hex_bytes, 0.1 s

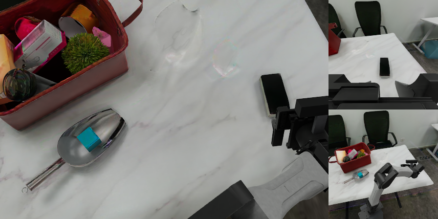R 285 864 325, -11 49 87, 99 1 12, 74. Camera 959, 0 93 38, 100 0 0

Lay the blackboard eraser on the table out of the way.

8067FB803800800800000
